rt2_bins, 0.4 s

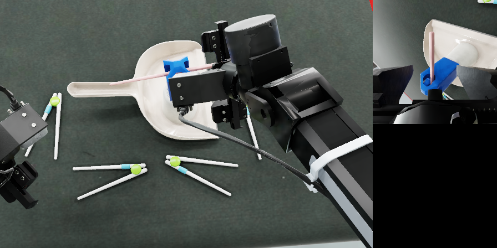R 549 -46 168, 58 31 -76, -77 -10 -63, 71. L 419 273 153, 30 -14 -94, 75 65 14, 38. Camera 264 18 707, 33 -3 -94, -8 -100 0

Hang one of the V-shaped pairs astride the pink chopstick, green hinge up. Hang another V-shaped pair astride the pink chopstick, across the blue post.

0 101 111 131 145 139 101 40 128 106 117 135 138 113 144
